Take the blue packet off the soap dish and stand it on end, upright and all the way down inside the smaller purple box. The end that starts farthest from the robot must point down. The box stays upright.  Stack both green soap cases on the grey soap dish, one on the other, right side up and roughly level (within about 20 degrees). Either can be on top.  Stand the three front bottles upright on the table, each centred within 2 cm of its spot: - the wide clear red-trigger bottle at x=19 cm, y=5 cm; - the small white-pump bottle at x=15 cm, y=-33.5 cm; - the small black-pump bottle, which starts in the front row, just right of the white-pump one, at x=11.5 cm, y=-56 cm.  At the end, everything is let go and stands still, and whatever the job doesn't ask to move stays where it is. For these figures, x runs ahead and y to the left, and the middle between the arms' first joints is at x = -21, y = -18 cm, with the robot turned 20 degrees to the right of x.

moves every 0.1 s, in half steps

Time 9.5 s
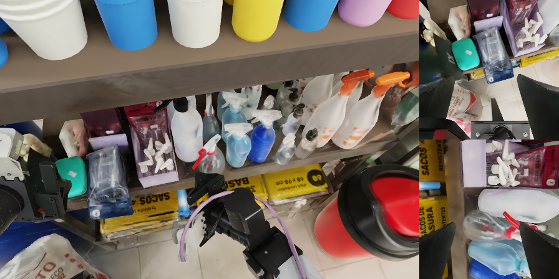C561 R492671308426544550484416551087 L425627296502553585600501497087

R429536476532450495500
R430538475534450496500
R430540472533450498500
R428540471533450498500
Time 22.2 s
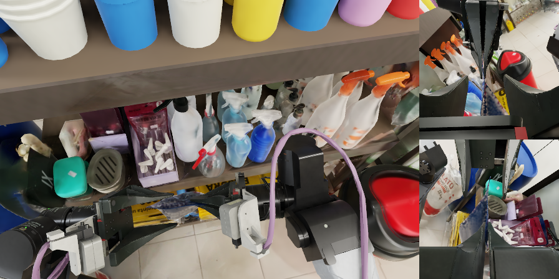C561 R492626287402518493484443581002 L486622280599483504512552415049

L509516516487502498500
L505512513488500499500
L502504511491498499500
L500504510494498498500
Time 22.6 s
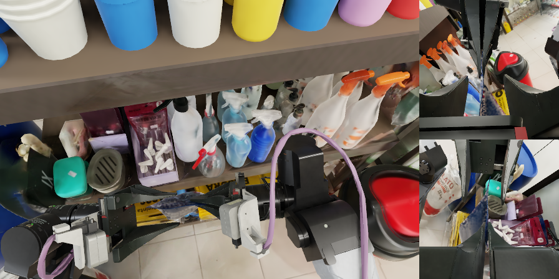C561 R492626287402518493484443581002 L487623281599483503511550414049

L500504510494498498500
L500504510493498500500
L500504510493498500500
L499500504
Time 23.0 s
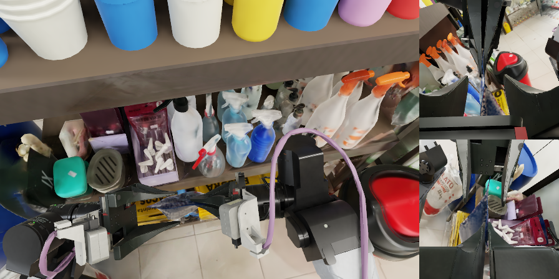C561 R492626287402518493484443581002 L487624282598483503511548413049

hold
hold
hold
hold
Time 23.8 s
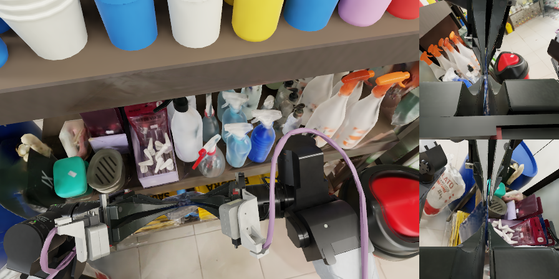C561 R492626287402518493484443581002 L487623283598482506514546412004

L502502494
L502502494
L502502494
L501502496
R500500500500500500538 L501500496
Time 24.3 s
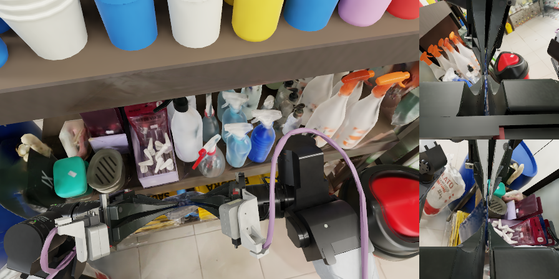C561 R492626287402518493484443581008 L487624283598482505513547412003

R500500500500500500538 L501500496
R500500500500500500526
L499496502
L499496504
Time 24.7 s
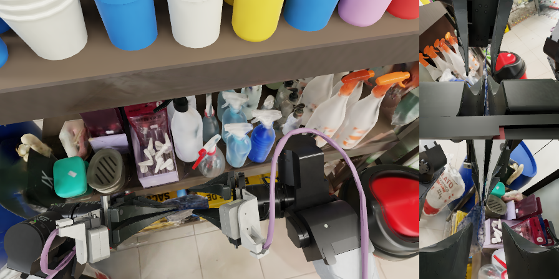C561 R492626287402518493484443580039 L487624282599484503510547412003

L499496504
L499496504
R521496502500506500500 L499496504
R537494503500512500500 L498496503
R541490504502512501500 L498496503
R526486498507506504500 L499496502
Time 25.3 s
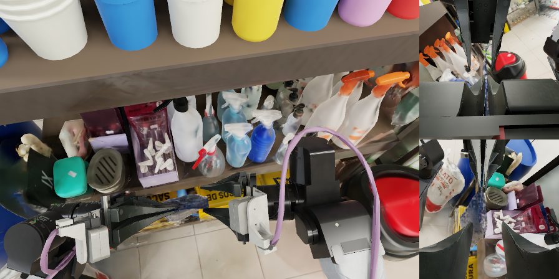C561 R497627289402520500489446583039 L487624282599483503510547412003

R521482495509502504500 L499490502
R520486492505502503500 L500486500
R521484495507502504500 L500482500
R517488500508502506500 L500478500
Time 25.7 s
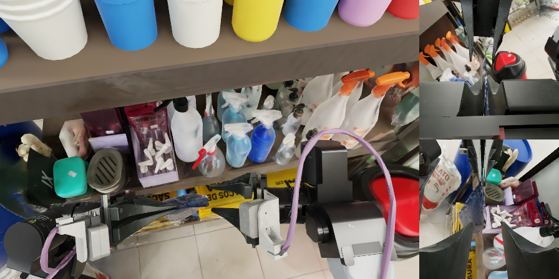C561 R501625288402521504492444583039 L487624282599483504511546412003

R516490498506502506500 L498476499
R514490497504502505500 L498478499
R514488497504502505500 L501480498
R509490497504500505500 L501482498
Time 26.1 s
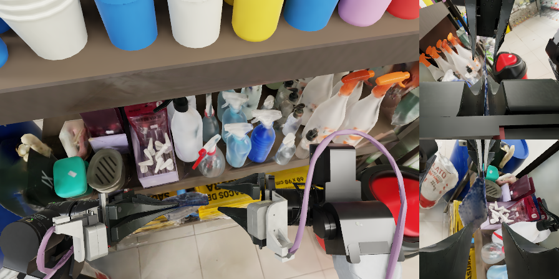C561 R504625289402521507494444583039 L487622282598483504511546412003

R504492498503498507500 L501484498
R499492497503498507500 L498486499
R499492494501498506500 L498488499
R499494494 L499488497
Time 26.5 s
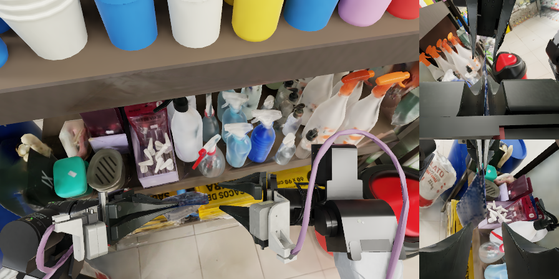C561 R505624289402520508494442581039 L487621282598483504512546412003

R500494493498498506500 L499488497
R499494494 L499490497
R498496496 L501496498
hold
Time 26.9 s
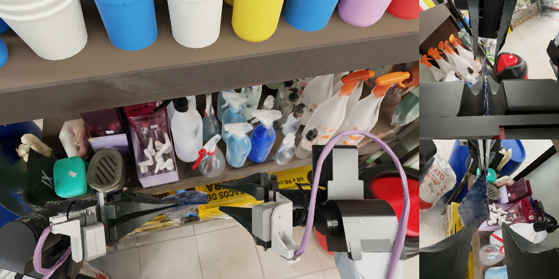C561 R505624288402518507495442581039 L487620282598483504512547412003

hold
hold
hold
hold
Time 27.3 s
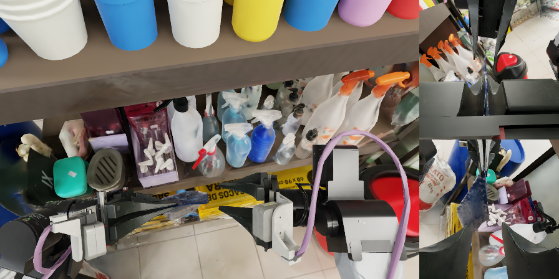C561 R504623288402517507495442581039 L487620282598483504512546412003

hold
R500504500
R500504500
R517524514492514497519 L484506513506484502497
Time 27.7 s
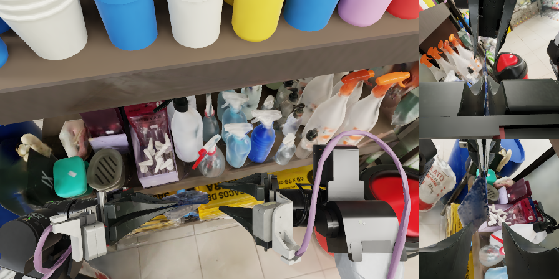C561 R505623289402517508496441581043 L487620282598483504512546412003

R536544529487528498519 L467514528511470502497
R533548522482526498511 L468508526516472501497
R538558523474530499500 L464514536518466502497
R544564532474536499500 L458528544512460503497
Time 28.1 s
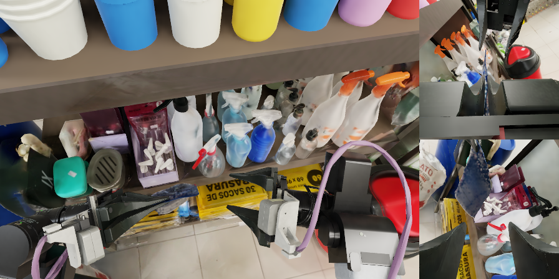C561 R510628294404516521508442581058 L483621285597484518523551417003

R536558525475532498500 L464524539512468503497
R539562524468534500500 L459528542514464505497
R547568534468540500500 L454540551508460506497
R539560529471534500500 L462536542508466506497
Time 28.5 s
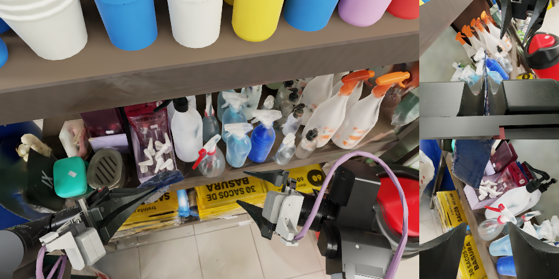C561 R516635298408518535522449583058 L477622290593484534537557427003

R541564528469536503500 L460532545510464507497
R549568535472540503500 L452534550512460508497
R540560527473534504500 L459530542511466505497
R543564529472538505500 L454532546511464505497
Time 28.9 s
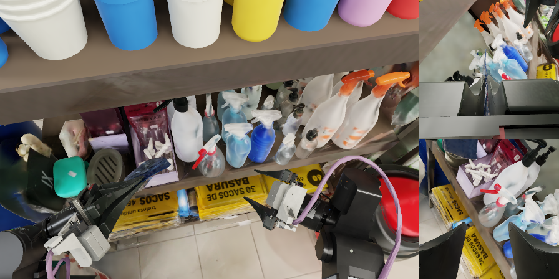C561 R522642303414519548536456582058 L471623295586483548546564438003

R550568534474542506500 L448538552510458507497
R543560526475536505500 L456536543506466506497
R546566529471540507500 L453536548507462507497
R553568536476544508500 L446536555509456508497
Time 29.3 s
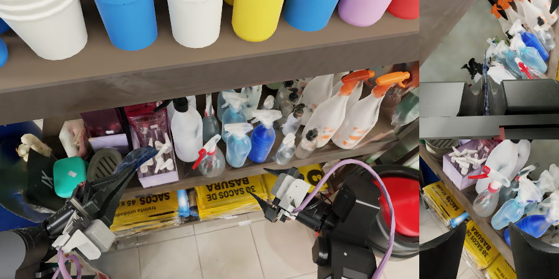C561 R528649308423520560550462578058 L466625301577482561554569451003

R546562529476538508500 L453538548506464506497
R549566528474540509500 L448538552507460507497
R555566537477544509500 L444540558510458507497
R547560527478538507500 L455536549507464504497
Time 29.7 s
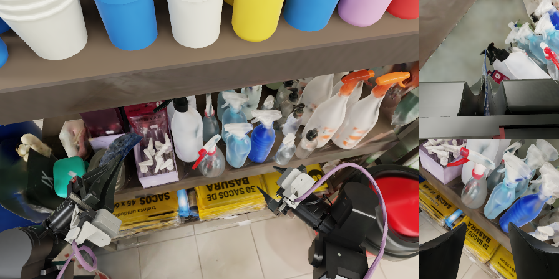C561 R534655312433521571564468570058 L459626308565479573560574468003

R550570529475542512500 L449544557504462505497
R559572535478546511500 L444542561507458507497
R550566526478540511500 L455544552503466507497
R553572526475544512500 L452548557501462506497
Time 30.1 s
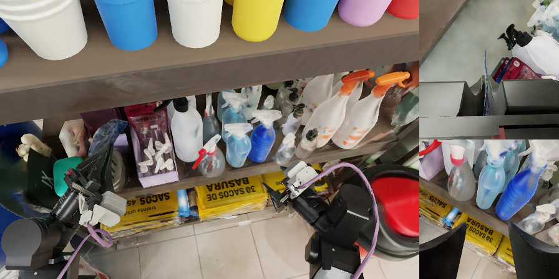C561 R540663317444523579576477561058 L452627316552475582562577484003

R560572533479548513500 L444540561507458507497
R550560526482540509500 L455542549501466506497
R552570523478542514500 L450552556498464506497
R559570528481546514500 L448538559507462507497
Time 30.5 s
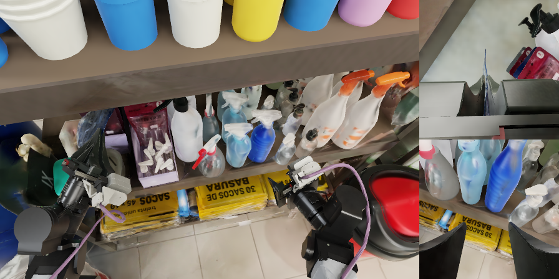C561 R546670322456523587586484548058 L446627325537469587561579502003

R549564521482540512500 L456542550503468507497
R544562513481538511500 L460548545497470505497
R541550514487534508500 L464526539502474504497
R545550516487534508500 L465506541508474506497
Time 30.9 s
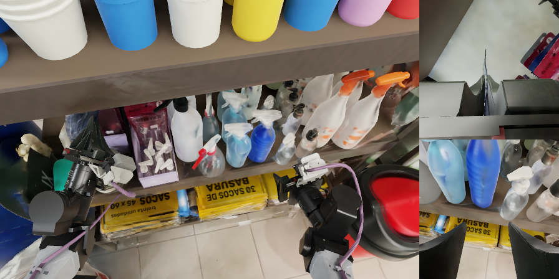C561 R552676326468525591593491535058 L440631334524468591558580513003

R543558515484534509500 L465502549508474506497
R545560516486538510500 L462486559512472503497
R549564516485540512500 L460484570514470505497
R549568516484540513500 L458492573512468503497
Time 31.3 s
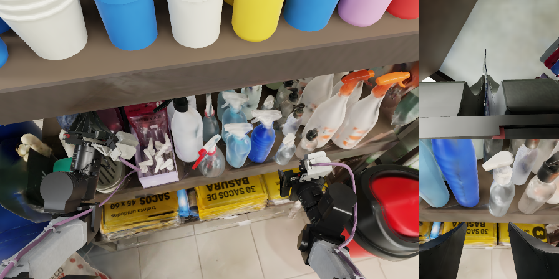C561 R558682330481527594598497521058 L434629345512461591553580527003

R534552506486530510500 L461492572511470502497
R522536500489522505500 L464488575509472501497
R512518496494514501500 L466482576510474500497
R508518496494510498500 L476486549507482500497
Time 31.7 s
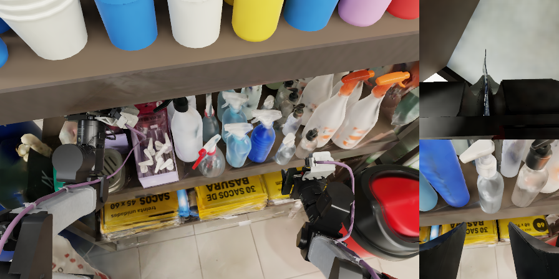C561 R561685331488529595599501513058 L429627358499457590548579538003

R504520493494508498500 L482488548507484497497
R503520495494506498500 L485482558509484497497
R503518495494506498500 L486478575511482495497
R502510497 L487492551505486496497
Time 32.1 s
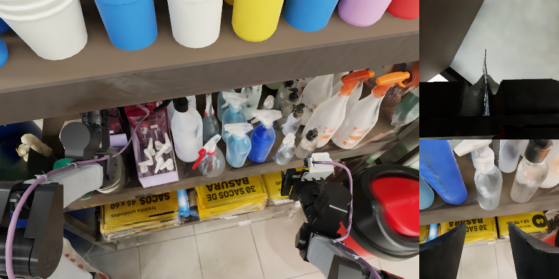C561 R562687331490531595599500510058 L426623369491453588546576546003

R501504498 L492492550503488492497
L499488562502488489497
L503488577502488487497
L507498572498490482497
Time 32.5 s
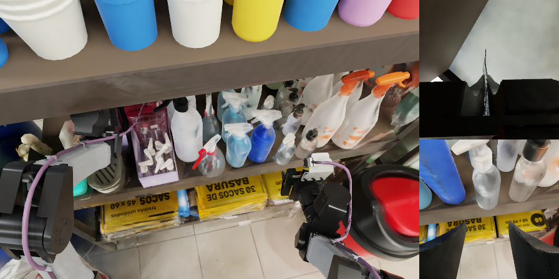C561 R562687331492531595600500509058 L427618379483451586546573551003

L507504558496492478497
L507504546497494476497
L505506535497496479497
L506514531495498472497
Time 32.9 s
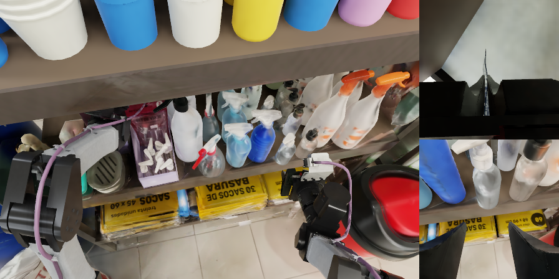C561 R562687331491532594600500509058 L428617387475456586550570551003

L507520529493500471497
L508518524494502469497
L507518522496504471497
L504524512495504468498
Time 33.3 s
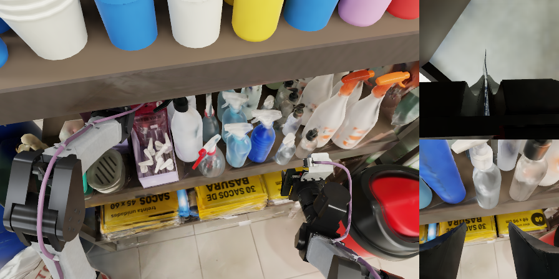C561 R562687331491532594600500509058 L429618390469464588558566548003

L504526505496504466497
L506524499496504463497
L505508496501504470497
L503488492507504478497
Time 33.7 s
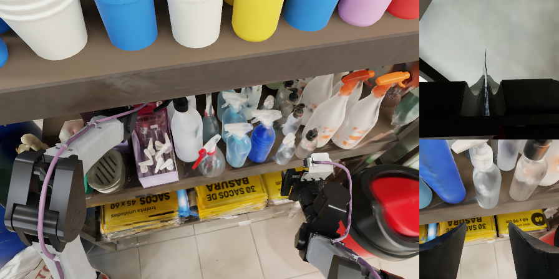C561 R562687331491532594600500509058 L430626391464475590566561543003

L501472491512504486497
L501470491510504490497
L501468491510504492498
L501468491510504492497
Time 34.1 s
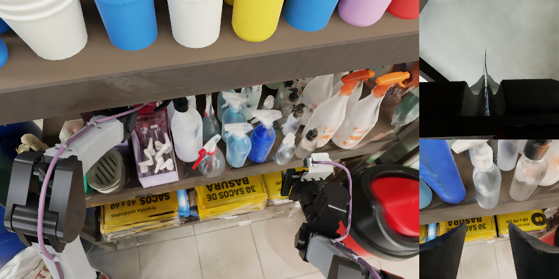C561 R562687331491532594600500509058 L430625391464475590569558544003

L501470491509504494497
L501480496507502497497
L501494498
hold
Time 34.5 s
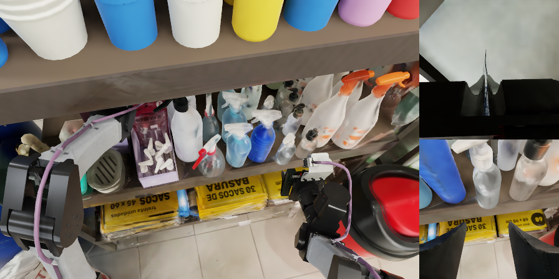C561 R562687331491532594600500509058 L429622390464473589570555545003

L501504503
L501506503
L501506503
L501506503
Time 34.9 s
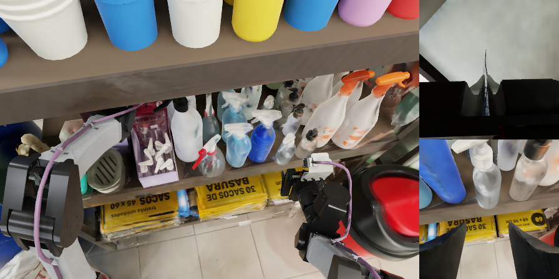C561 R562687331491532594600500509058 L429621390464473589570555546003

L501508503
L501506503
L501508503
L501508503
L501528491491498489497
L499548480484494474497
L489554478485490468497
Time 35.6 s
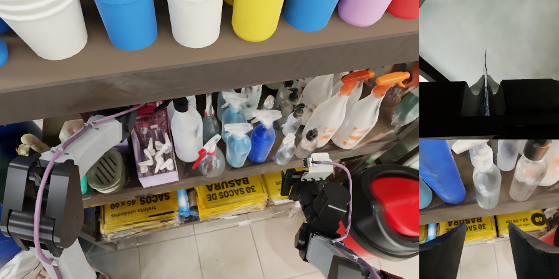C561 R562687331491532594600500509058 L430626390462480590573554542003

L475540476497486464497
L466538479501486467497
L462550484497486472497
L460558487498486474497
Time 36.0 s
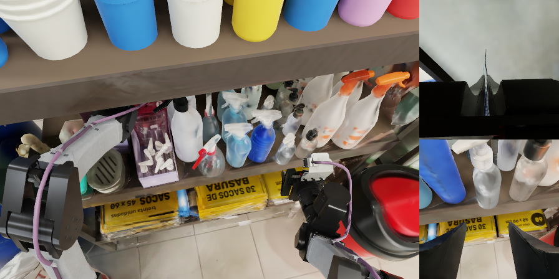C561 R562687331491532594600500509058 L428630389456485588578542546003

L453564490497484479497
L451576491495482479497
L453586495492484480498
L455592499489484481498
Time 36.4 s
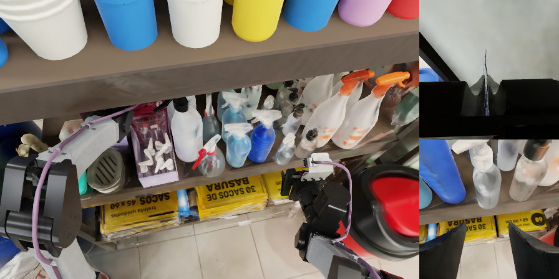C561 R562687331491532594600500509058 L423633388449488585579533552003

L457594500489486481498
L465580498487488487498
L469574496489488488498
L471572497490488490497
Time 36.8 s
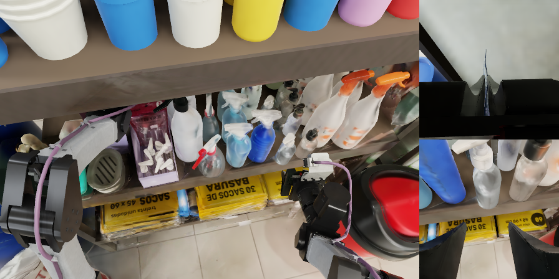C561 R562687331491532594600500509058 L420638389445492583579527555003

L472572498488488492498
L474572499486488495498
L477564501484486499498
L479558503483486500498
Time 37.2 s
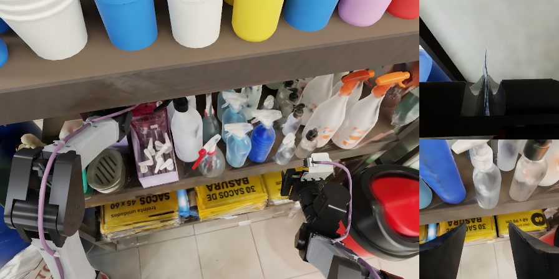C561 R562687331491532594600500509058 L419644389442496581578527557003

L481552504484484502497
L482538505489486502497
L486528503492488502498
L488524499492492502498
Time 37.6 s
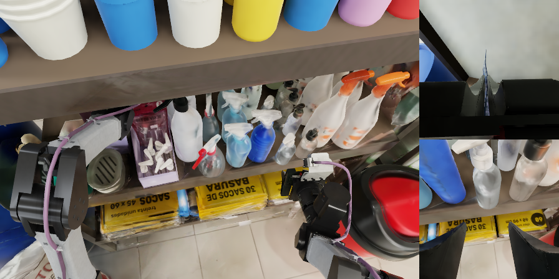C561 R562687331491532594600500509058 L417647390438497579575529560003

L491524499492494502498
L493524500492496502498
L493524500492496502498
L494520501493496503498
